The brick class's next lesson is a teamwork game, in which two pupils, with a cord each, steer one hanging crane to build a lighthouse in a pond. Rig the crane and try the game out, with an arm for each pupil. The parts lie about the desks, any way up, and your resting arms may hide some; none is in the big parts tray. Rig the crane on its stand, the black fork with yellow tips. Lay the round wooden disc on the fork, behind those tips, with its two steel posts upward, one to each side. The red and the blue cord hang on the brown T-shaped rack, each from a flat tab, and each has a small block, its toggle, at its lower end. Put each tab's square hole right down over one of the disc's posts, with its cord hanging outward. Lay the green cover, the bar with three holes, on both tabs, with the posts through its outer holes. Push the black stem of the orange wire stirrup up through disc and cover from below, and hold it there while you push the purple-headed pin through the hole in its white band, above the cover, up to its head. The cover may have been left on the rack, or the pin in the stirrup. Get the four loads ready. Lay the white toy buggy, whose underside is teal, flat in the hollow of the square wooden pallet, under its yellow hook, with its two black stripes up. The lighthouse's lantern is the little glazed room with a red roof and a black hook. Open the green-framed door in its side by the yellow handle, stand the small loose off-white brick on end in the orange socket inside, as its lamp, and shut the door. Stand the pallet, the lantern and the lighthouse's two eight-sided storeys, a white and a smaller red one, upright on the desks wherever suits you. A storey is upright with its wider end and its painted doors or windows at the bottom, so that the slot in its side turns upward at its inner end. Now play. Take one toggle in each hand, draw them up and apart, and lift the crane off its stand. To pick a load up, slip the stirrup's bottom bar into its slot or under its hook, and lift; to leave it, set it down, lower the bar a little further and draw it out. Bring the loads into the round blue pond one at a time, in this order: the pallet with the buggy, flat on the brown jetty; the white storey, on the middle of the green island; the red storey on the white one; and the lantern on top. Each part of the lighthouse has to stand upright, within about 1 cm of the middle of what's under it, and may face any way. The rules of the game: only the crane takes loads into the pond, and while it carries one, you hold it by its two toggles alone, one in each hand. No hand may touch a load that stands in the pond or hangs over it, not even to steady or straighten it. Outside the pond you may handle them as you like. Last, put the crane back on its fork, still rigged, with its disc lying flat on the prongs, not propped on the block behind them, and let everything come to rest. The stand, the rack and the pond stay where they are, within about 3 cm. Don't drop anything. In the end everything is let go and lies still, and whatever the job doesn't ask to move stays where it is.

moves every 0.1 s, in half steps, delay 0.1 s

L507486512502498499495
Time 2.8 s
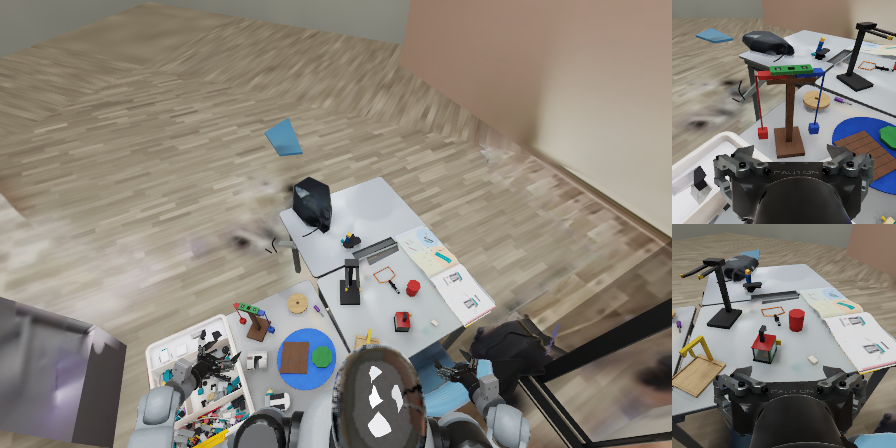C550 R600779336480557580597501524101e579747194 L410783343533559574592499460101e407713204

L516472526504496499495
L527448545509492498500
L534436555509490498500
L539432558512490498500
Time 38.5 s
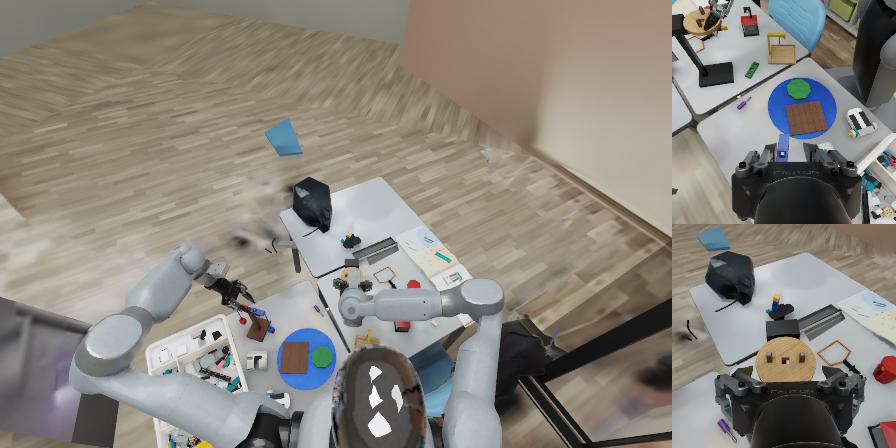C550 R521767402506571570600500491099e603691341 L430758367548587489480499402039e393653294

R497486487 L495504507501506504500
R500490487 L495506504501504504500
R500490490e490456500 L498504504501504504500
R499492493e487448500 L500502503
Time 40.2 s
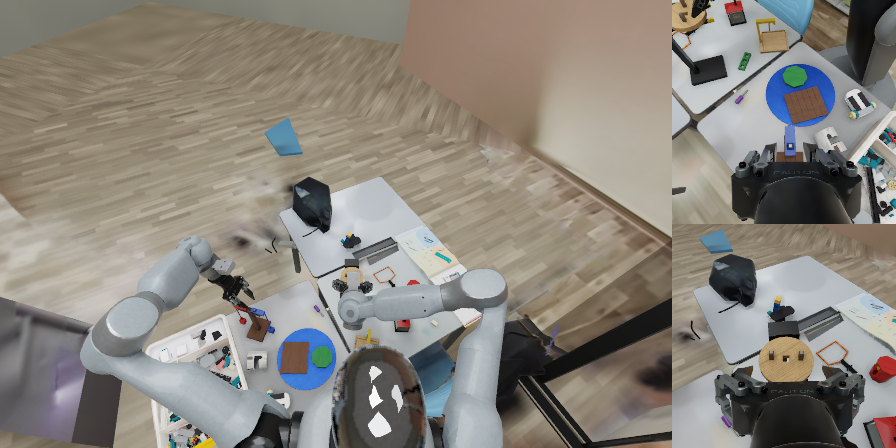C550 R520764399506571570600500492099e600678341 L428760370540591488471500404039e398648300

L515536493500498500500
L514530489
L511524491
L511524494
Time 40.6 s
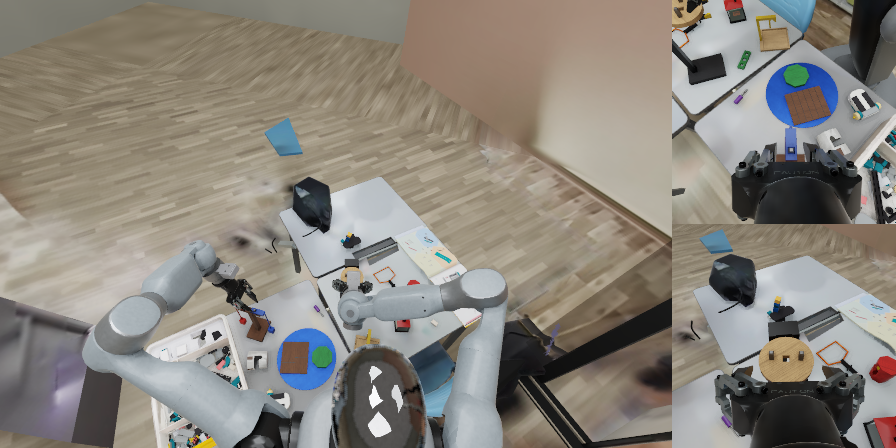C550 R520764399506571570600500492099e600678341 L431765369541591488472500404039e398649301

L511522491
L509518495
L507514497
L505508496
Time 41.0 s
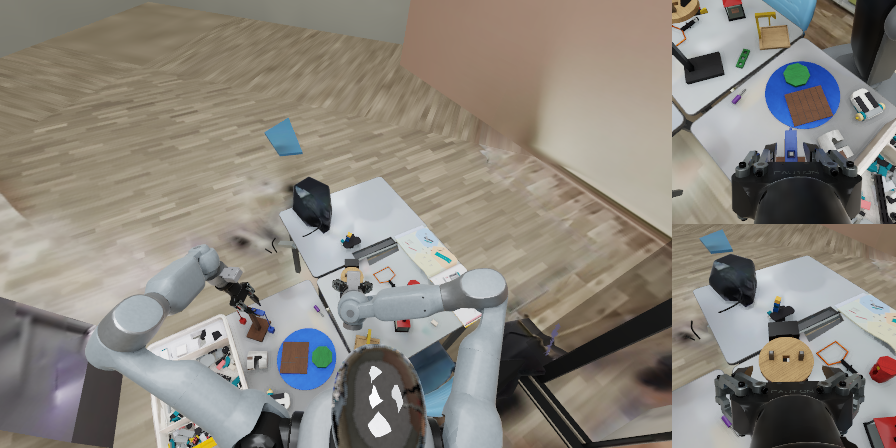C550 R520764399506571570600500492099e600678341 L432769368541591488472500404039e398650302

L505508496
L506512498
L507512497
L506510498
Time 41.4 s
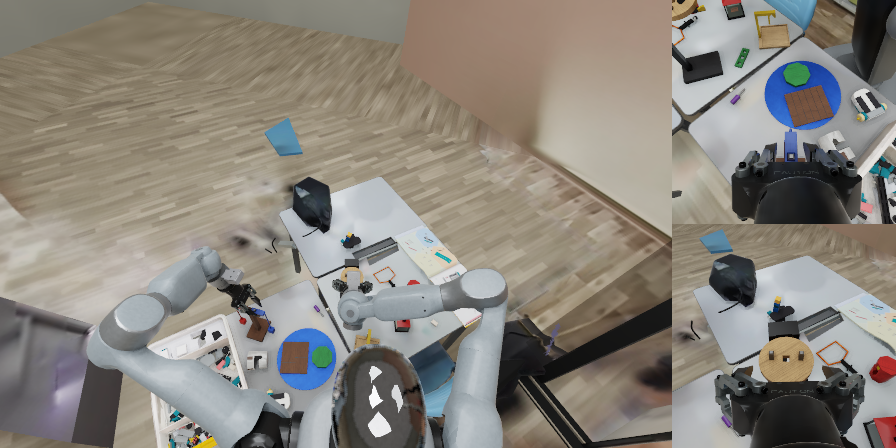C550 R520764399506571570600500492099e600678341 L433771368541591488472500404039e398651303

L503506497500500500461
L500504497500500500461
L500502497500500500473
L502500499500498500483
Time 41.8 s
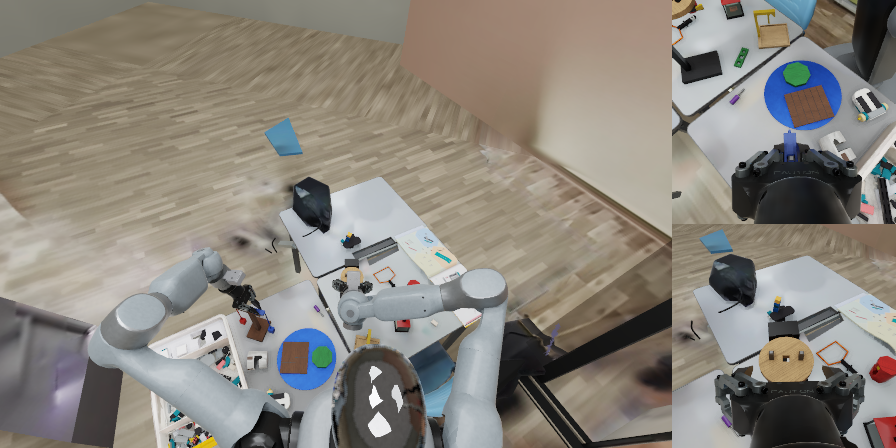C550 R520764399506571570600500492099e600678341 L434771368541591488472500404018e398651303

L502500499500498500483
L500500497500500500483
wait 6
R524500498 L500478500
R548500499 L501454502
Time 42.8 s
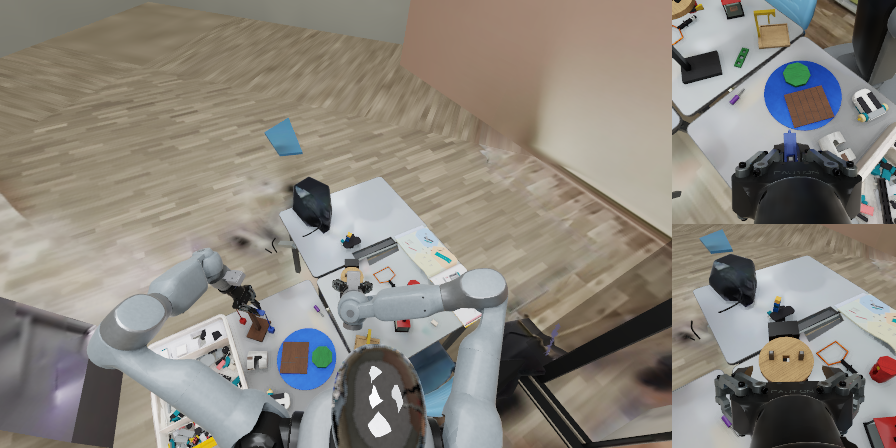C550 R523765398506571570600500492099e604677339 L434768368541591488472500404018e399650302

R568500499 L528458509
R570500497 L553476511500496500490
R569500496e558482463 L564482510
R567500497e555484460 L566488511
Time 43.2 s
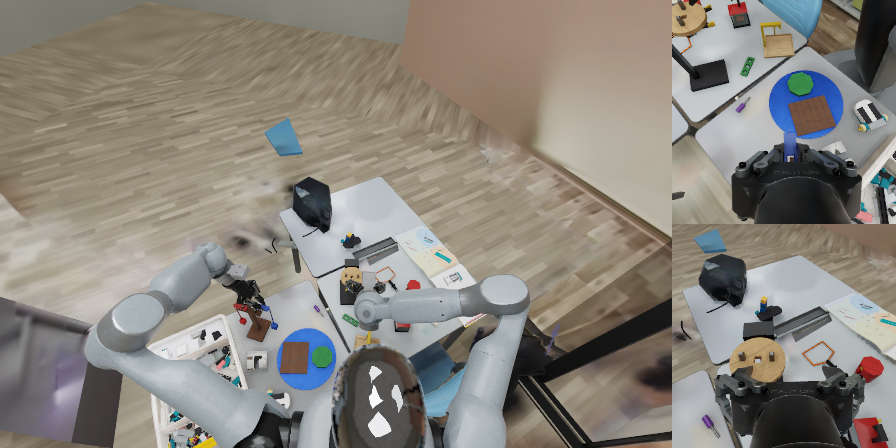C550 R535765398506571570600500492099e614676333 L442764369541590489474500403018e401647303

R570498497 L570492513500498500490
R572500496 L573496510e518496522
R570500495 L572496509500498500490e516498523
R572500496 L574494512
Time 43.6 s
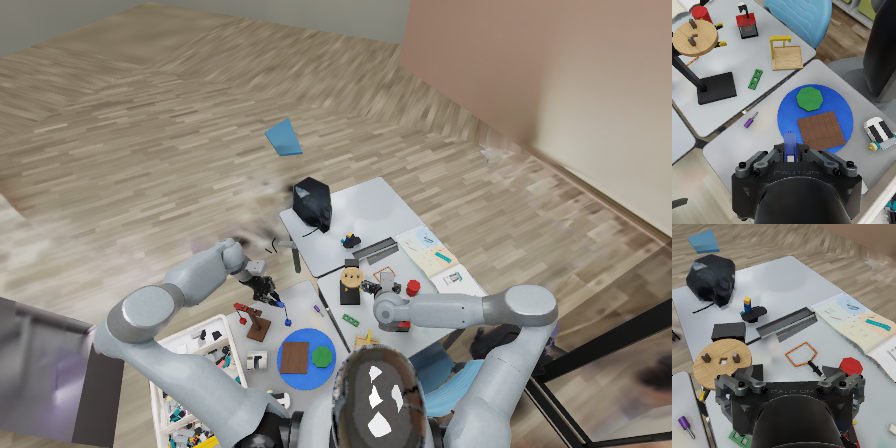C550 R549765397506571570600500492099e626675324 L456762372541591490476501403018e405644307

R572500496 L573496510500498500490
R570498497e560520438 L573496510
R569498496e558524435 L573496510497498500490
R567504494 L571496512
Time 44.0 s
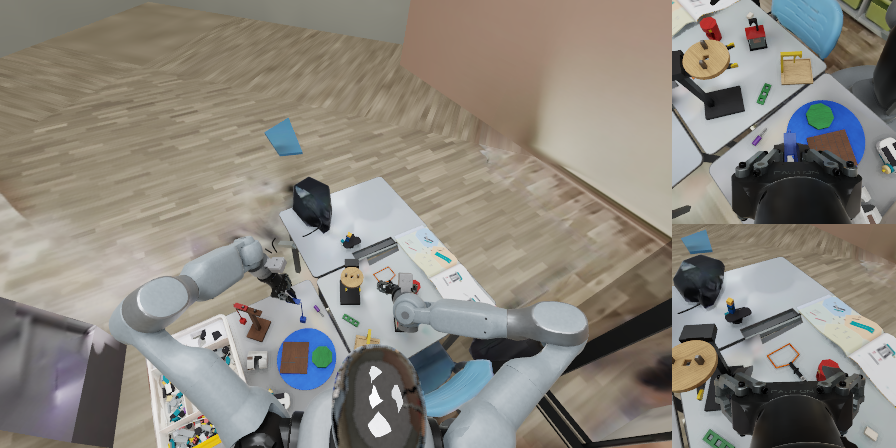C550 R564764397506571570600500492099e637676313 L471761374542590490478500402018e411643312

R556504496 L570496513500498500490
R547500498 L571496515e524502527
R538498500 L573496510500498500490e524504527
R524500498 L573496510
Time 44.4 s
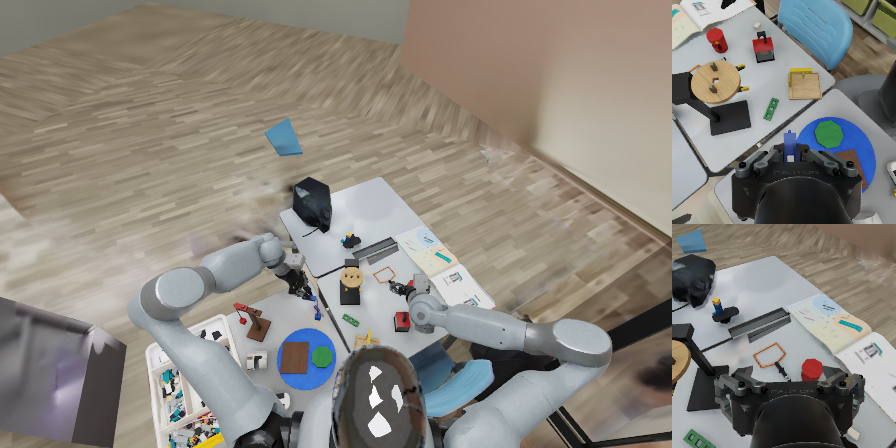C550 R575765396506571570600500492099e643678304 L487760378542591492480500402018e418642319

R507500499 L571494512500498500490
L566496511
L542496510
L535498508500498500490
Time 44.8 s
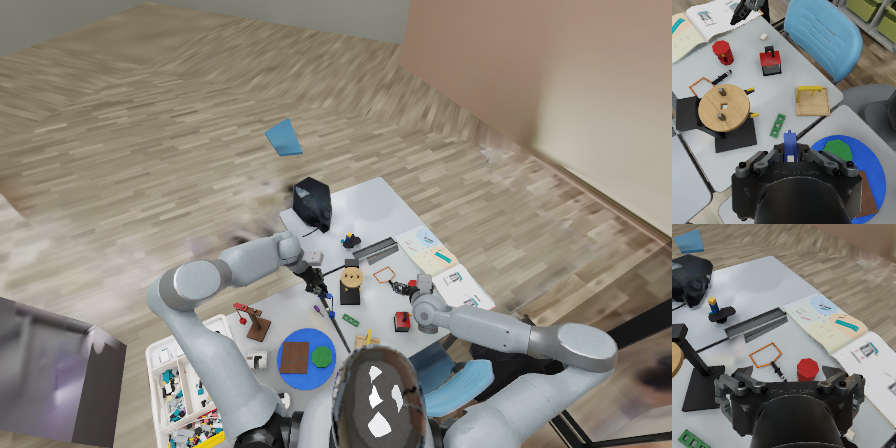C550 R575765396506571570600500492099e644678302 L498759379542591492481500402018e424641323

L533498509
L536498507
L529498507
L522498505
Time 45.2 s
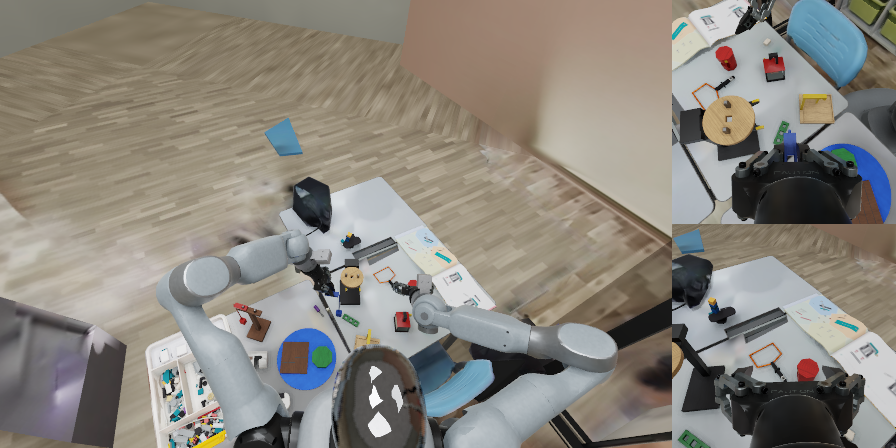C550 R575765396506571570600500492099e644678302 L504759380542591492482500402018e427641326

L519498505500498500490
L517500505
L515500503e501506507
L514500504e499508506
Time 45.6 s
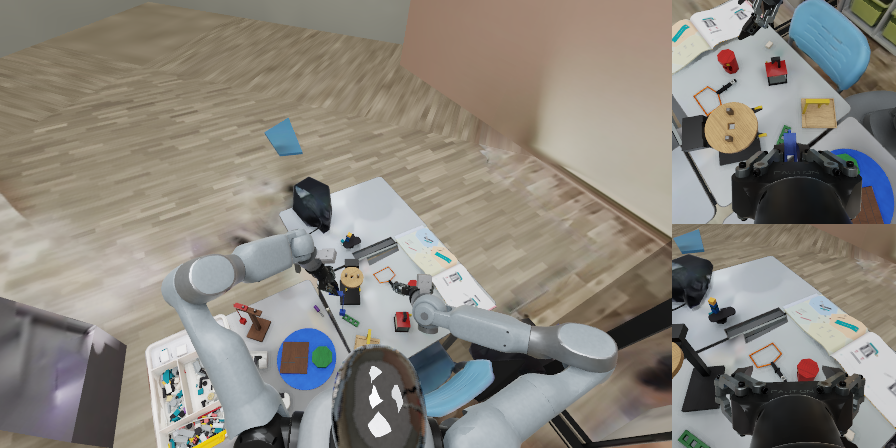C550 R575765396506571570600500492099e644678302 L506759381541591492482500402018e429642327

L515498503
L513498503
L508500501
hold
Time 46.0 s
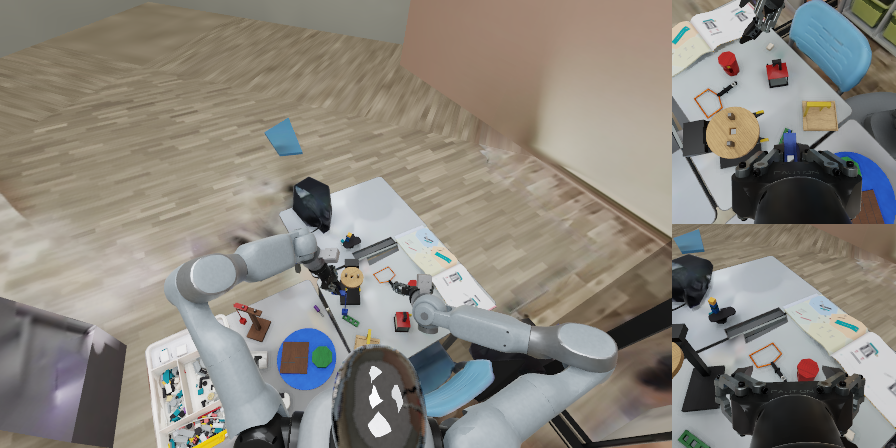C550 R575765396506571570600500492099e644678302 L508759381542591492482500402018e429642328

hold
hold
L525498505500498500490
L550496511
L567494515500498500490
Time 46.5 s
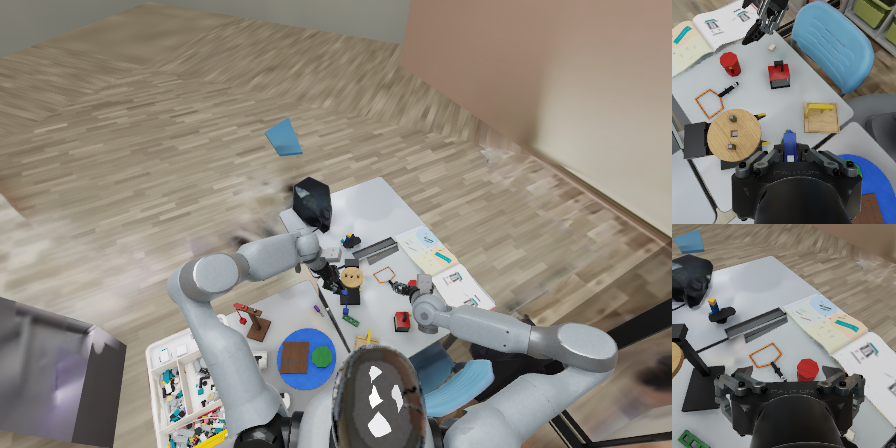C550 R575765396506571570600500492099e644678302 L513759382542591493483500401018e432643329

L566496521
L564496522502496499490
L554500538
L546504553500496500490
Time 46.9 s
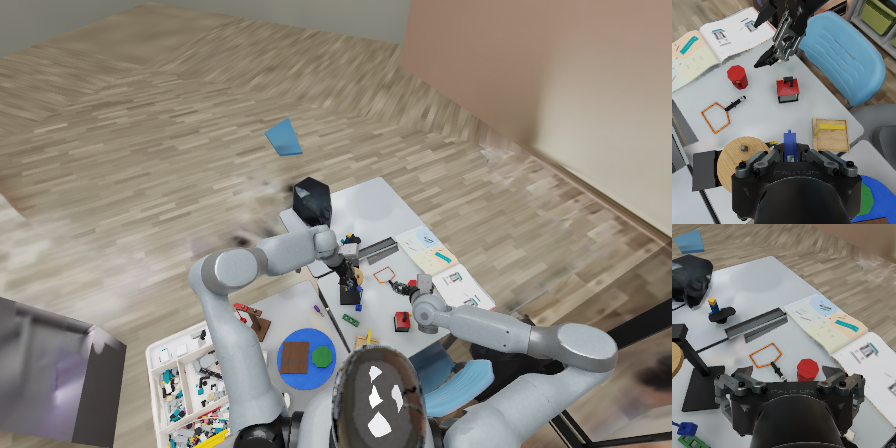C550 R575765396506571570600500492099e644678302 L526758387542590494486500401018e441645335

L538504557e529538533
L522502559502496499490e515542529
L508504558502494499490
L500506551
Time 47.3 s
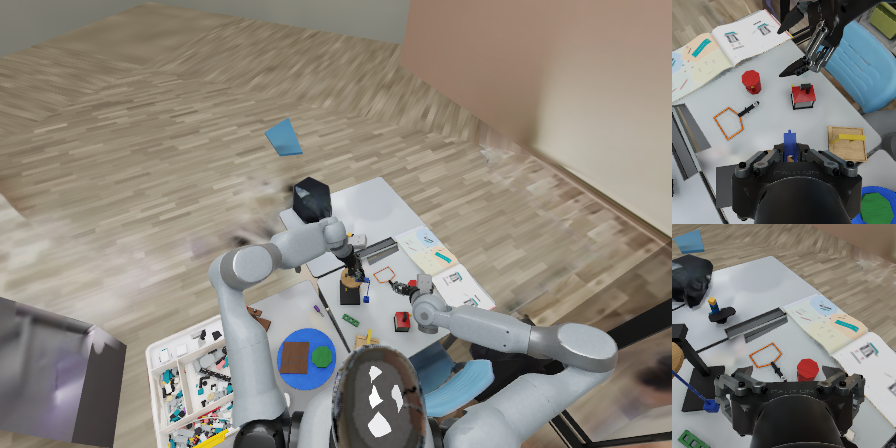C550 R575765396506571570600500492099e644678302 L531760398542591495489500401018e446651340

L501502530
L500508518e492526512
L497516513e486532511
L499516506
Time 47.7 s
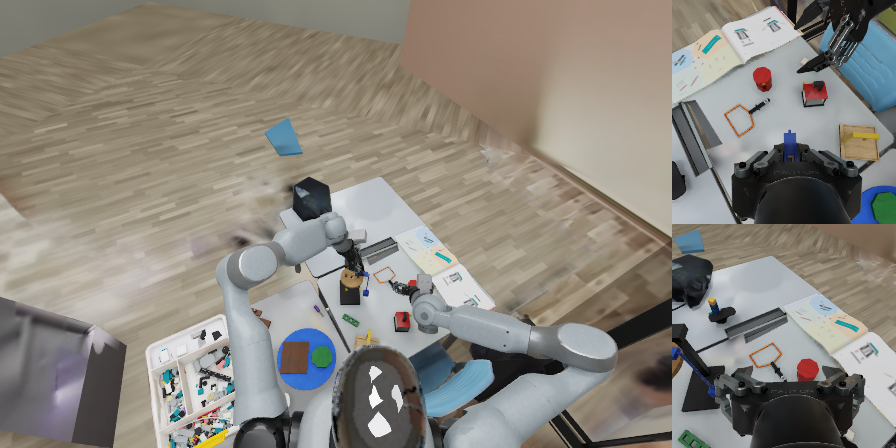C550 R575765396506571570600500492099e644678302 L531763403542591496490500401018e447656343

L500510503
L501508502
L500512500
L501512502e488520504
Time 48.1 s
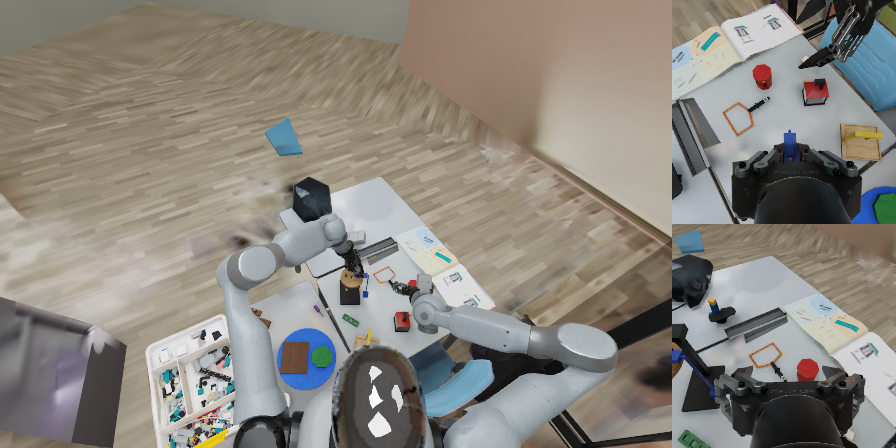C550 R575765396506571570600500492100e644678302 L531764403542591496490500401018e446658344

L500514500e487522506
L502510499
L501508502
L500510500
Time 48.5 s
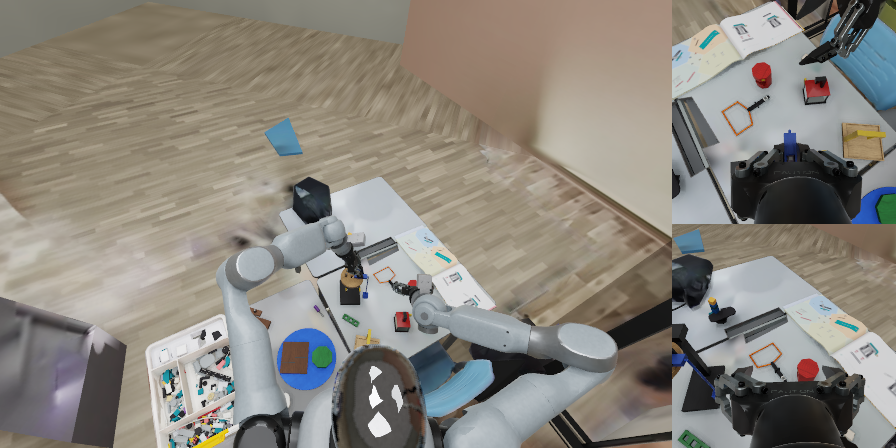C550 R575765396506571570600500492100e644678302 L531767403542591496490500401018e445661345

L500506500
hold
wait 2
L500500500499500498521
L500500500499500498521
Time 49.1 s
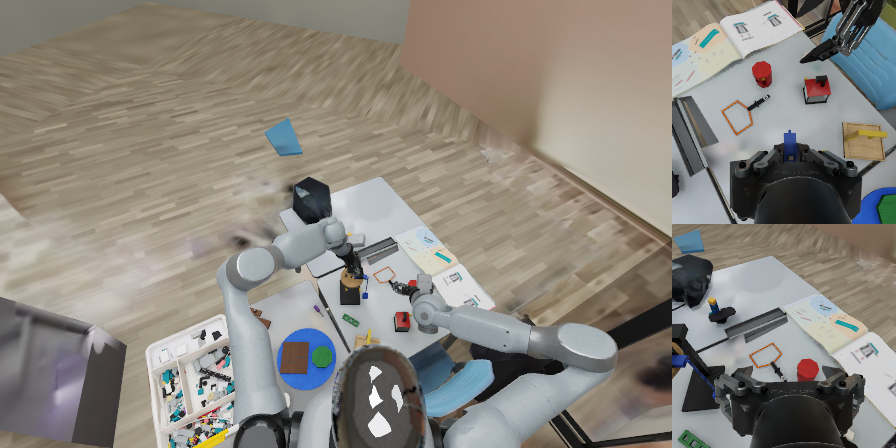C550 R575765396506571570600500492100e644678302 L531768403542591496490500401019e445662345

L500500500500500500518
L500500500500500500506
hold
hold
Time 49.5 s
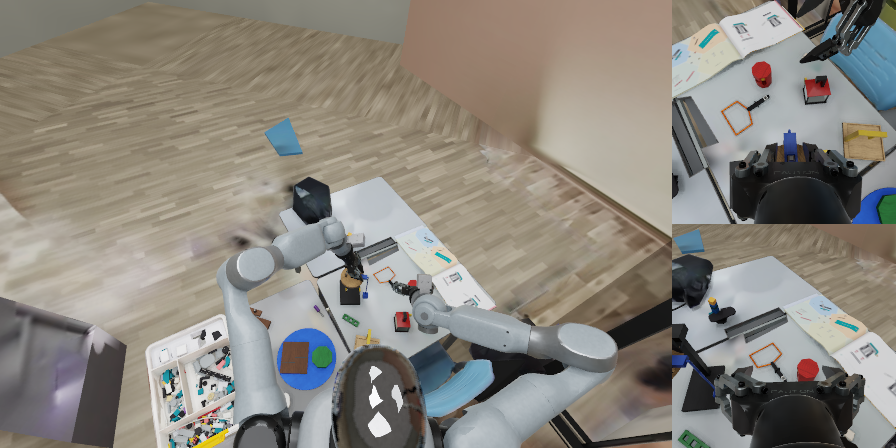C550 R575765396506571570600500492100e644678303 L531768403542590496490500401037e445661344

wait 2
R503508523493494498460 L490476500
R505518547487490497460 L478454502
R515516570486490496460 L463448502
R515518573485488494460 L451460496
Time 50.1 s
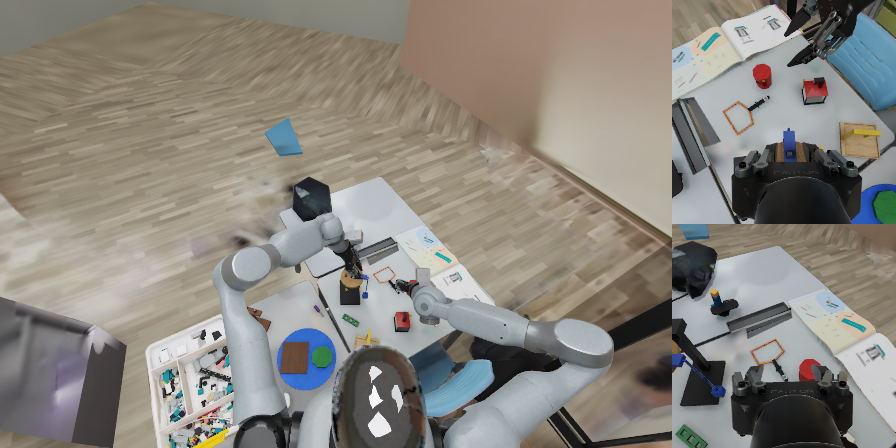C550 R575769403502577564600497500059e642677306 L527761404543590496490500401037e442658342

R518518576485488494464e475506539 L445468493501502502500
R514524568483488495477e472510541 L439482488501504502500
R512534562485488497491 L434494482500504503500
R511536558483488495500 L430504480498502504500
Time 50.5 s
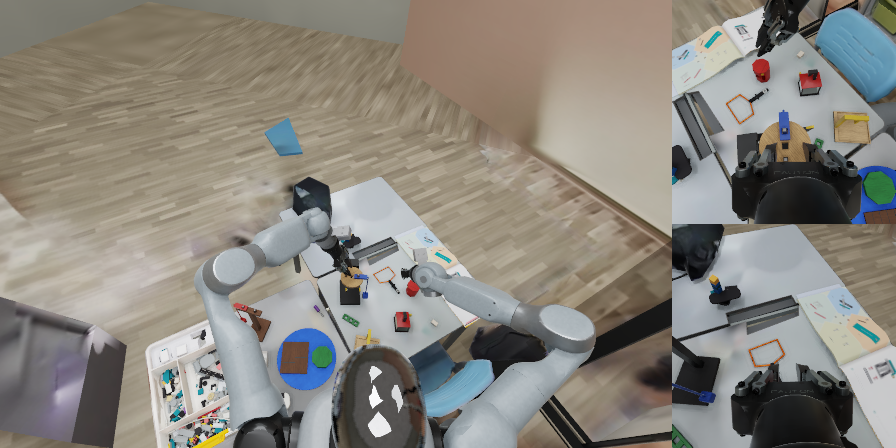C550 R576775417497585552599495514024e635677316 L512757401541591495488500401037e432654337

R509540546483488495500 L432502480501504504500e451500475
R505544537483486495500 L430500480e450500473
R504552527483486495500e447488548 L434498479500502503500
R499554521483486495500e442486549 L432500480
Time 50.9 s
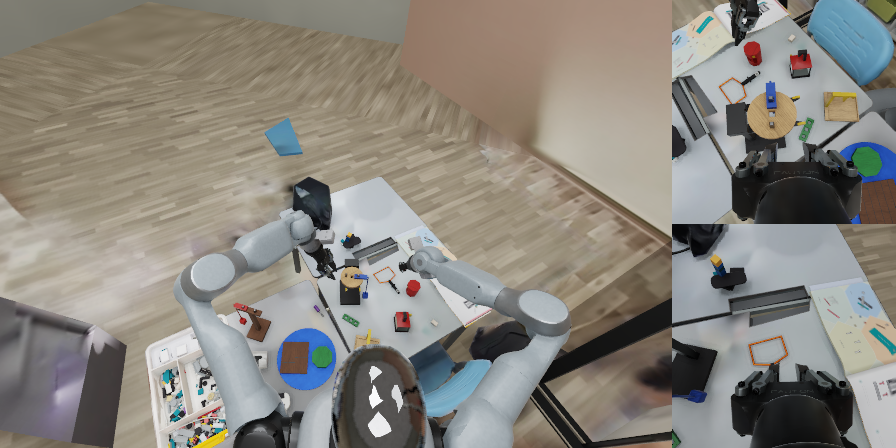C550 R574785423493591540596495526024e626678325 L498757397539592495486501401037e423654331

R501552514484486493500 L432502480500504503500
R497552513485486494500 L431502481
R493564503482486497500 L431500481500504503500
R493564501482486497500 L430500480
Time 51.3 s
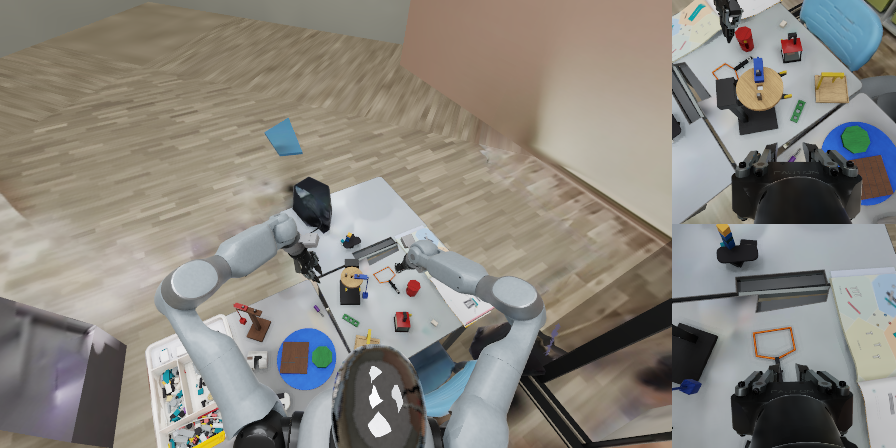C550 R572795424491595529593497537024e615678333 L485757394537593494483500401037e417653326

R497558503485486494500 L432500483501502504500
R501548504488488494500 L431502481
R501542502491490495500 L432500480500504503500e461510467
R503536503492492496500 L431502481
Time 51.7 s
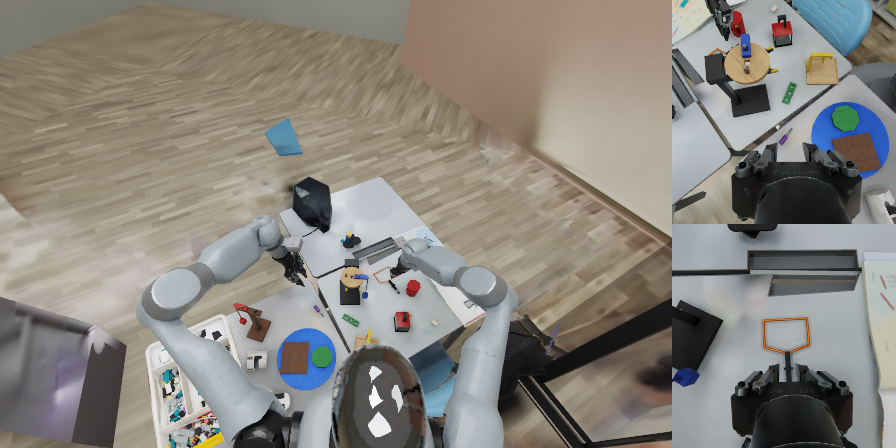C550 R569805424491598519589499546024e602678340 L470758390534594493481500402037e409653320

R503520500496496498500 L435500483501504502500
R508506504 L432500483
R505502503e474486506 L431500481500502503500
Re468482508 L431500481501502504500
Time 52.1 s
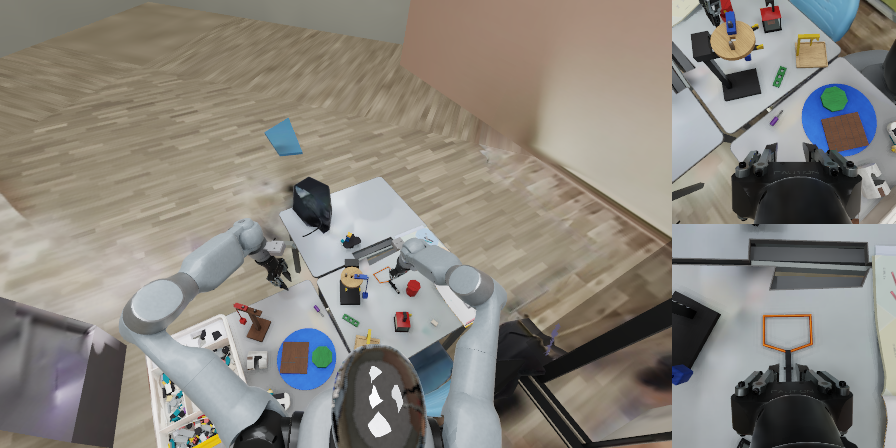C550 R569808424491598516588500547024e596679343 L455758386532594493478500402037e402655312

R505496503 L432500483501502504500
R504494505 L434500482500504503500
L433500485
Re481490505 L439500488501500502500
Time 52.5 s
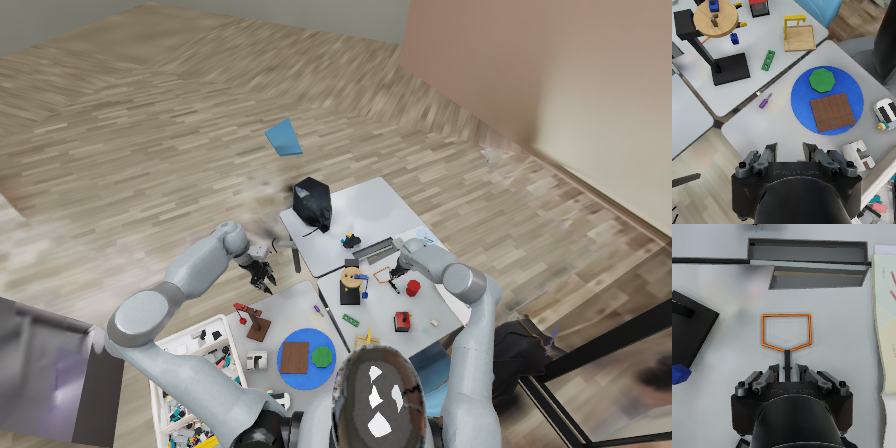C550 R570808424492598516588499548024e593677343 L443758383530595492475500403037e398656307

Re478490505 L450500489500500503500
R503498503 L461500490500502503500e497490487
L471498496e502486490
L476498496
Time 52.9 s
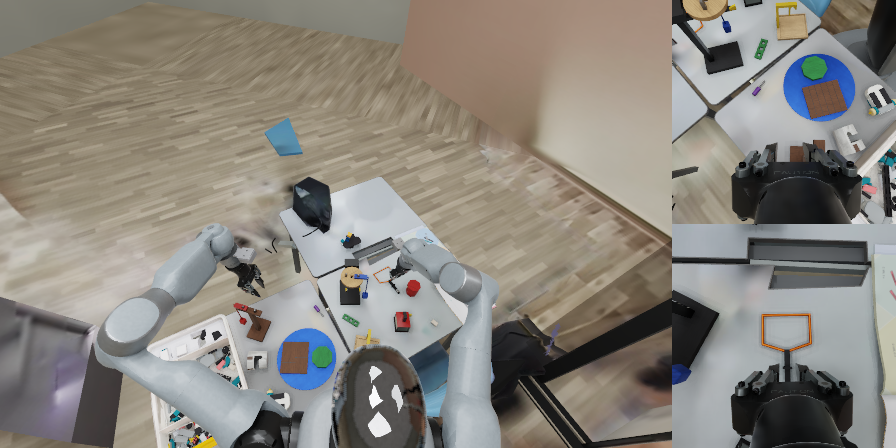C550 R570808424492598516588499547024e591676344 L434758381529595492475500403037e395657303

L479498496
Re484494503 L479500496
Re483492504 L482500497501500502500
L486498499e506484498
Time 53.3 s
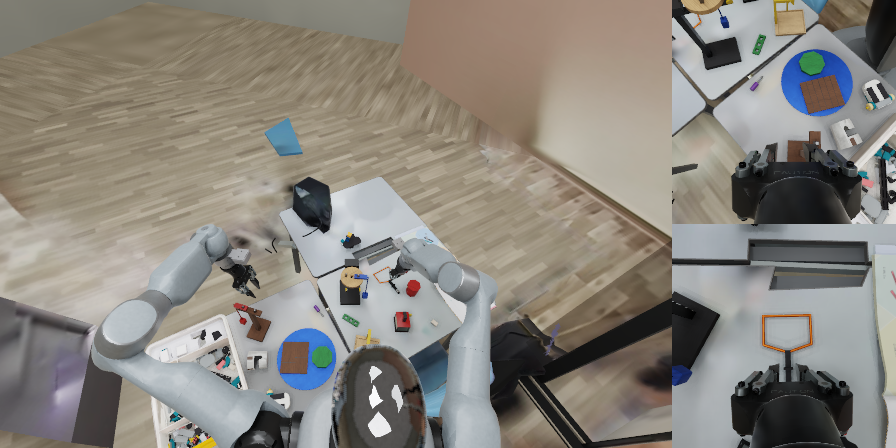C550 R570808424492598517588499548024e590676344 L430758380529596493475500403037e395656302

L489498496e510482500
L486500496
L487500497
L492500499
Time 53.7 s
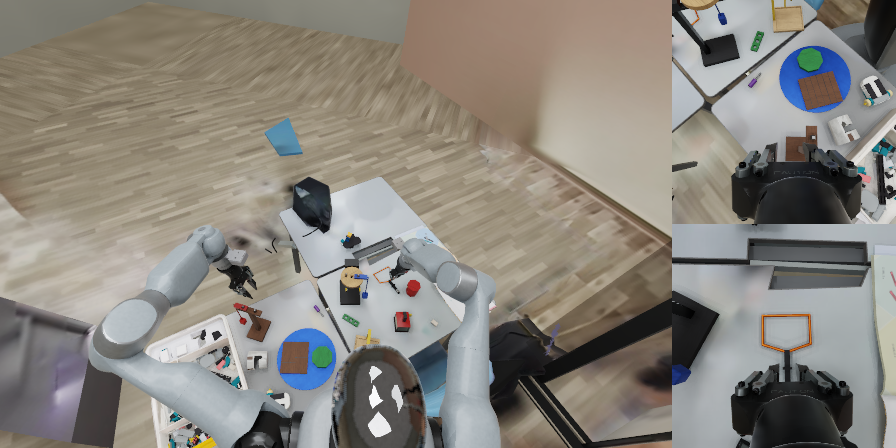C550 R570808424492598517588499547024e589675344 L428758380528596493474500403037e396654302

L496498501
Le505492503
Le505492503
hold
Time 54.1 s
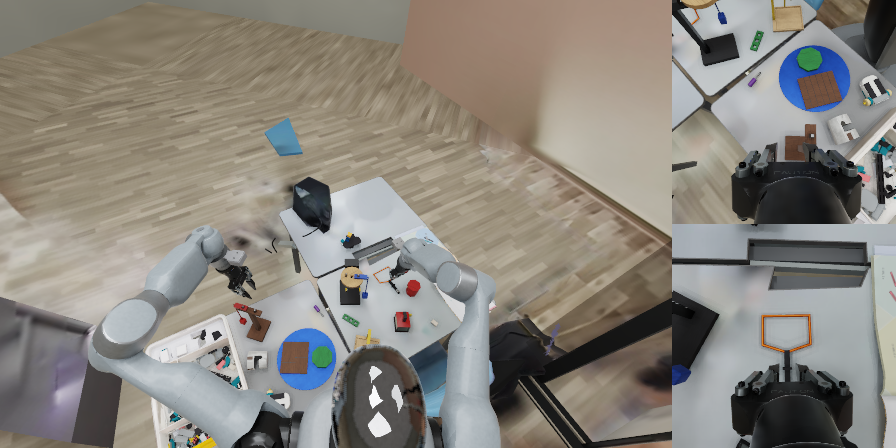C550 R570808424492598517588499547024e589676344 L428758379528596492474500403037e396654302

hold
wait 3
R498522504497498500500
R498538507496496501500
R501538502
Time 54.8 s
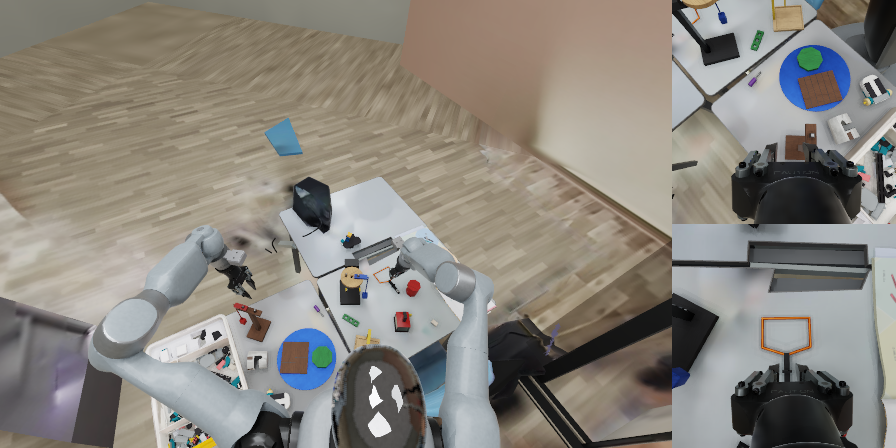C550 R569812425491598515587501549024e588679345 L428758380528596493475500403037e396653302

R503532500
R500528503
R497530500
R497526500
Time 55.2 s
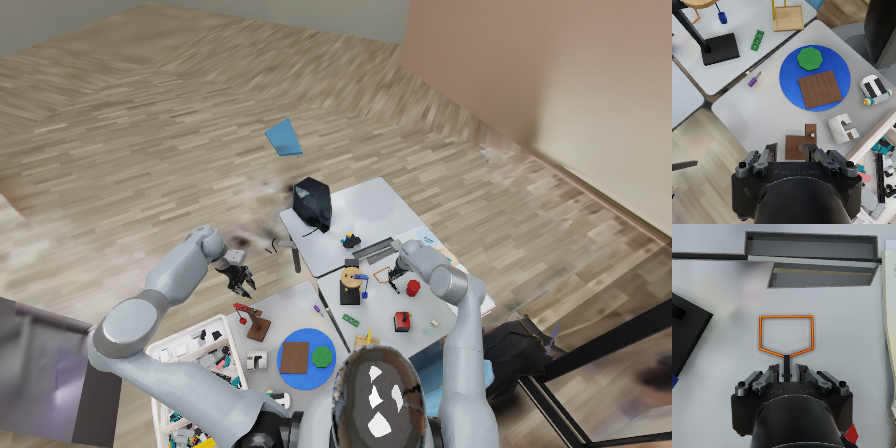C550 R569816426491598515587501549024e586684346 L428758380528596493475500403037e396653302

R498520501497498500500
R499514498
R502514499
R502516499
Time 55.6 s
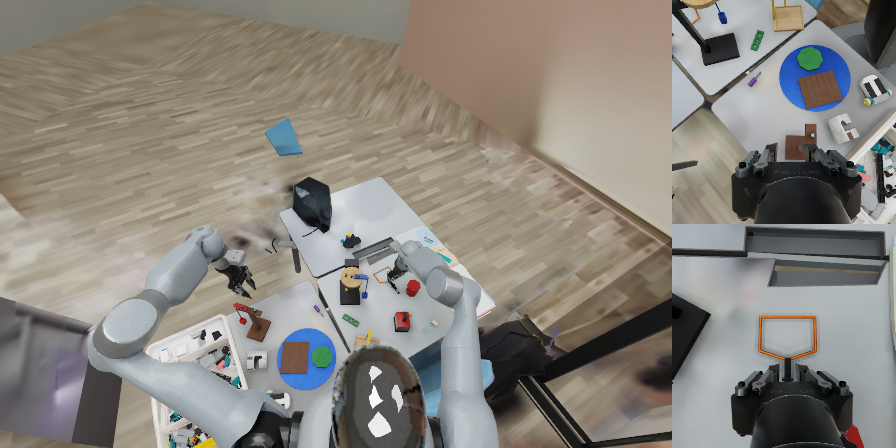C550 R569818427491599514587501549024e585688346 L428758380528596493475500403037e396653302

R500518497
R500518497
R500514497
R499508496500500500475
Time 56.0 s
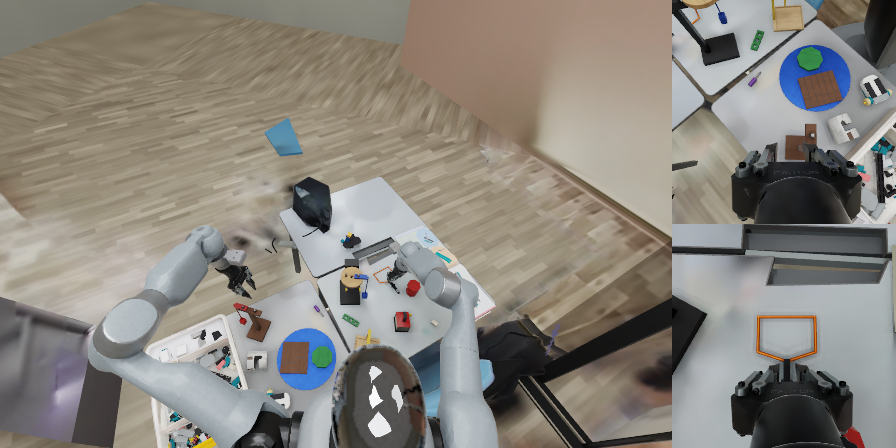C550 R569821427491599514587501549024e584690347 L428758380528596493475500403037e396653302

R499504496500500500475
R501504494500500500486
R500504497500500500491
R500504497500500500491
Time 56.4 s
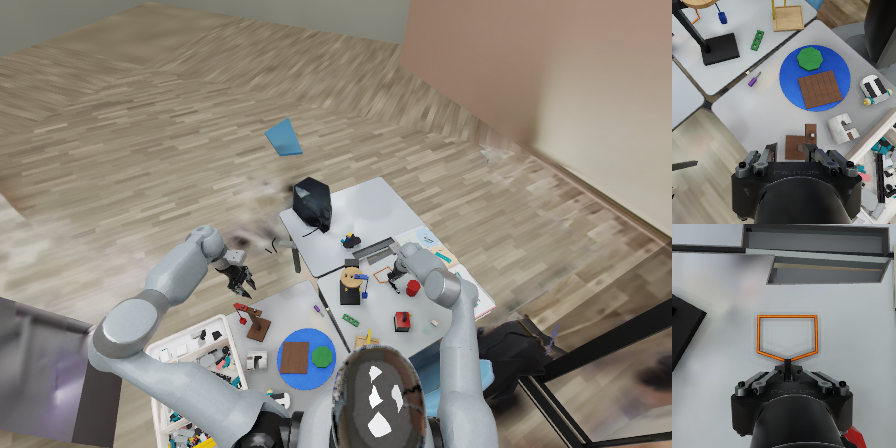C550 R569821427491599515587501550010e584690347 L428758380528596493475500403037e396653302

R500502497499500498491
R500502497
R500504497
R500504497
hold
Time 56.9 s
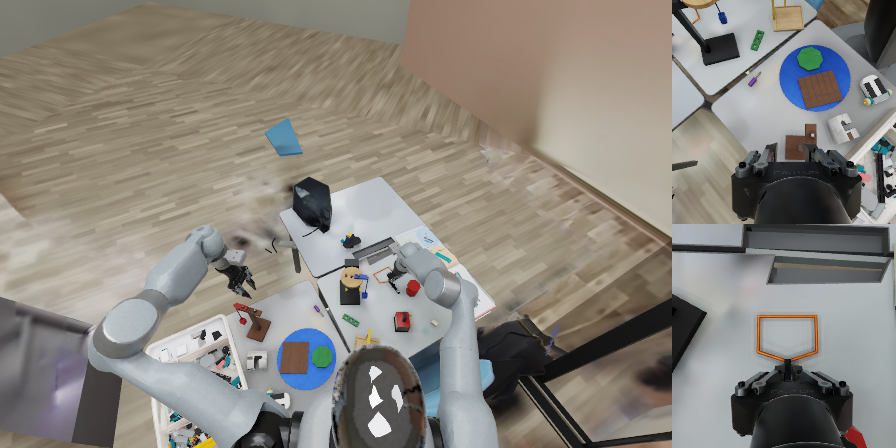C550 R569821426491599514587501550010e585687346 L428758380528596493475500403037e396653302

R500502497
R500502497
R500504497
R500504497
R500504497
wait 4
R500478497
R500452497
R499432493501486504491
R499428486502474506491
R501450473501470504491
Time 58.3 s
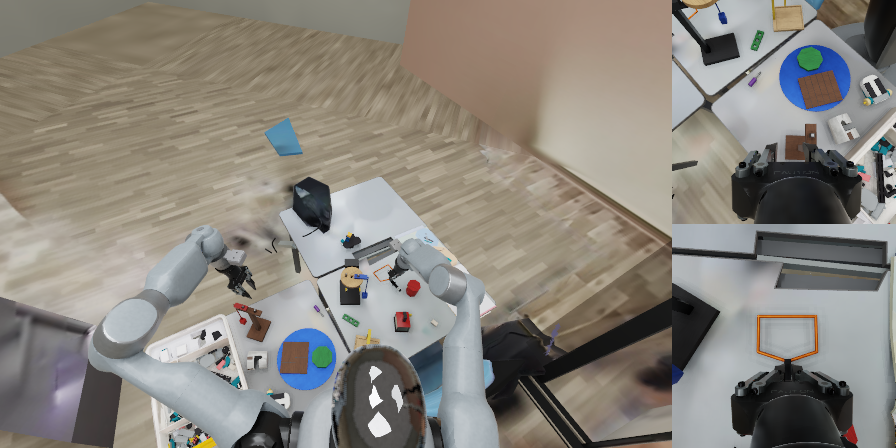C550 R568809424488598513580502560010e587679345 L428758380528596493475500403037e396653302

R498466468501466504491
R499476464501464507491e528470487
R501478466501464507491e533478486
R498478468501466507491
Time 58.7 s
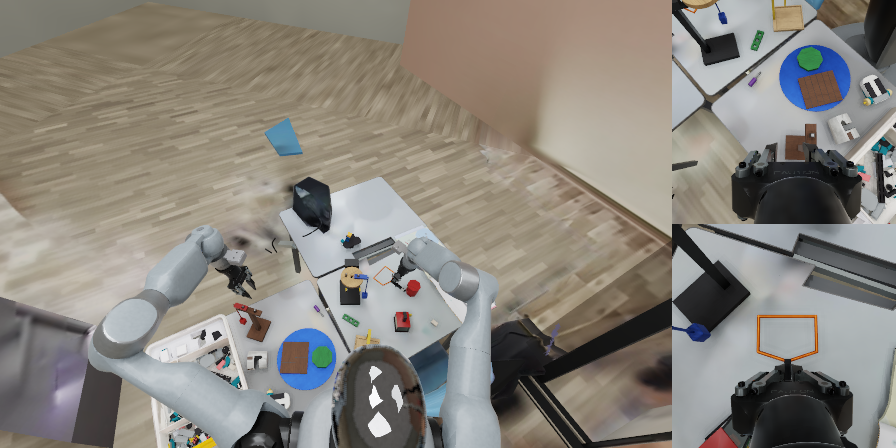C550 R569806417482598510563504577010e591673343 L428758380528596493475500403037e396653302

R492478471502464506491
R497478471502464506491
R500480469499464506491e533490486
R500480469501464504491e537492485
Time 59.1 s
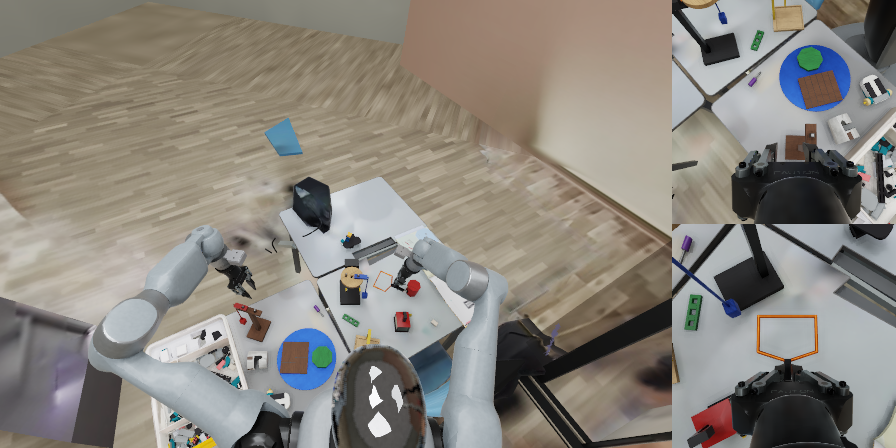C550 R568802410476597504536505593010e595669341 L428758380528596493475500403037e396653302

R490478472502466509491
R492478468501464507491
R497478471502464506491
R500480472502466506491
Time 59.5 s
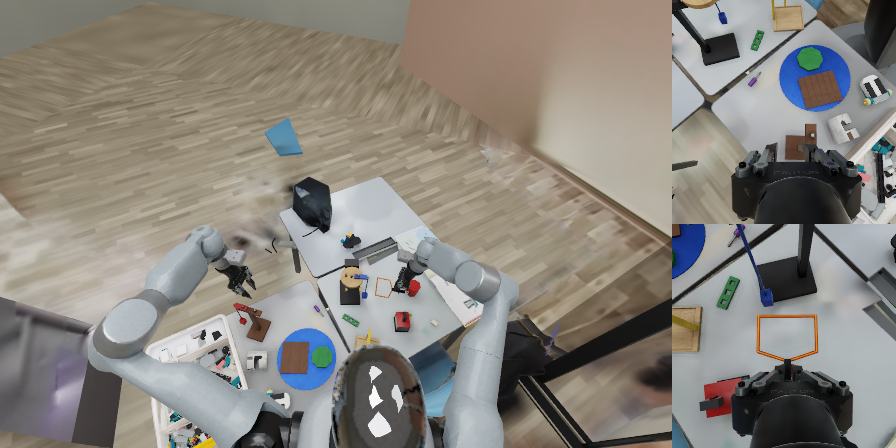C550 R567798404471596498510505599010e599668339 L428758380528596493475500403037e396653302

R499482470501466504491e522494490
R499482470501464504491e522498490
R490482472501464507491
R491488474502464506491
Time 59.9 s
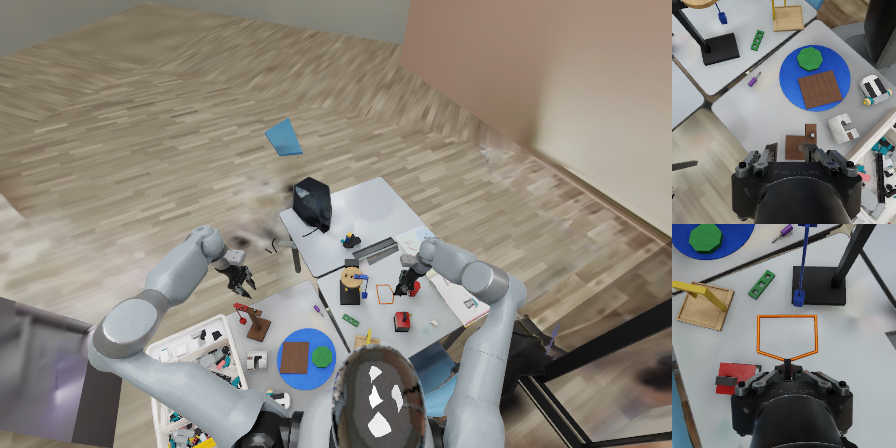C550 R567796398469595491486505599010e601667338 L428758380528596493475500403037e396653302

R491490476504464505491
R490494475503464503491
R490496475501462502491
R490500478503462500491e503504500
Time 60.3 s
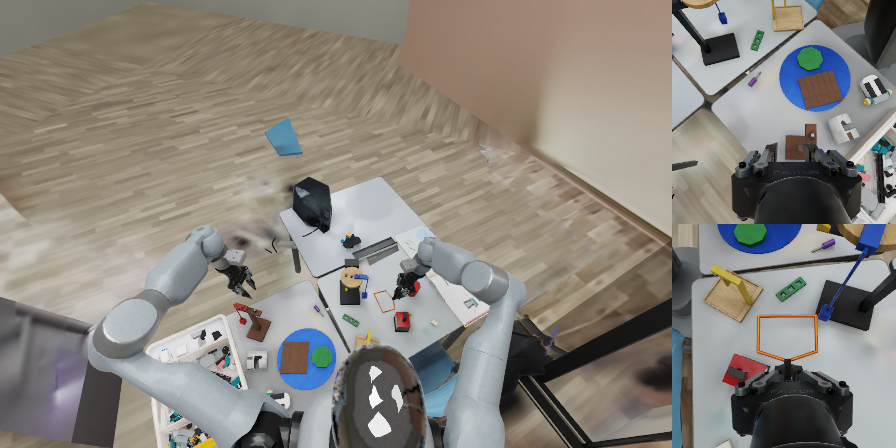C550 R565796392472594484456502590010e601666338 L428758380528596493475500403037e396653302

R488504479504464499491e507508499
R480512478504466502491
R478518479503464500491
R476526483503462497491
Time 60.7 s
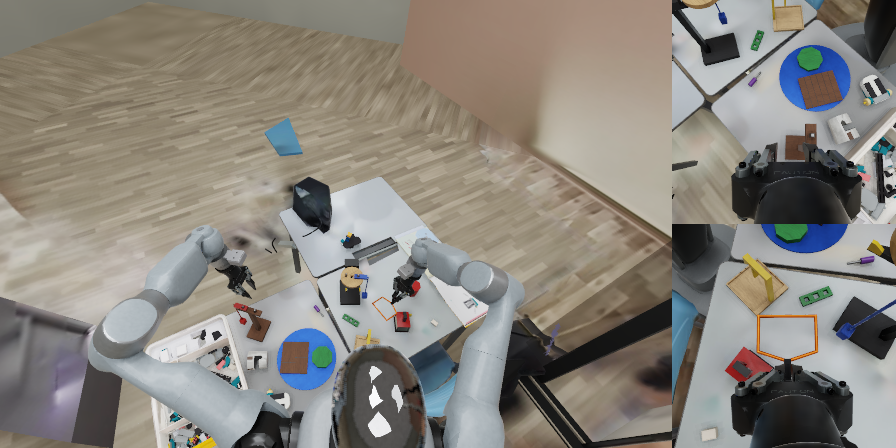C550 R563798389476595480436500577010e600668339 L428758380528596493475500403037e396653302

R474530487506464498491e496526508
R472536491507466497491e503534507
R470538491507468497491
R477524493504478499491
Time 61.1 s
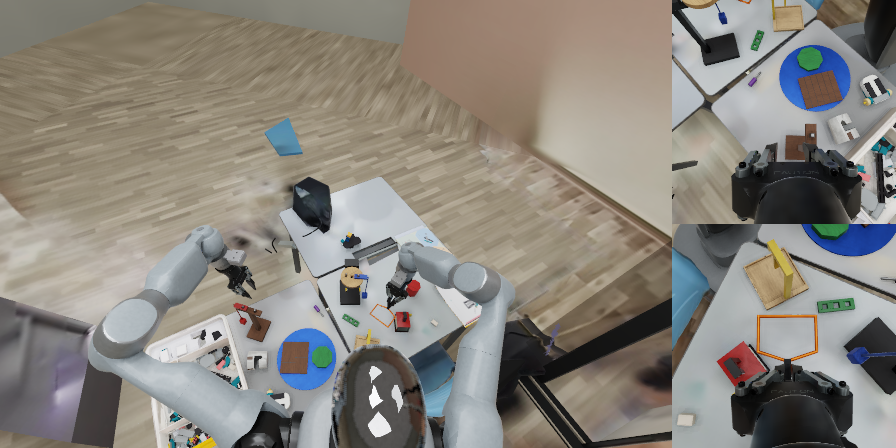C550 R558806388485597481419499558010e598673341 L428758380528596493475500403037e396653302

R482518494502484499491e504524505
R490520498505484496491e510528502
R481522495503484500491
R485516494503486500491
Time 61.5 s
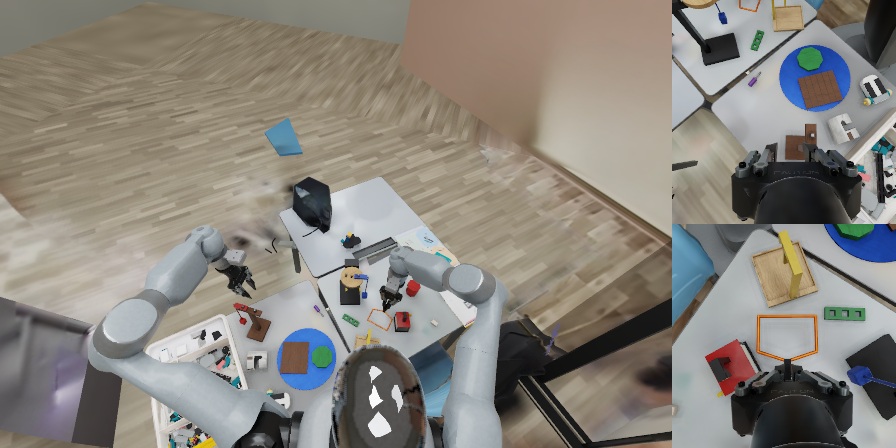C550 R555810387489598482412499547010e597677342 L428758380528596493475500403037e396653302

R492510499502490499491
R493506498502492499491e512520498
R494508499502492499491e516524497
R491510495500494500491
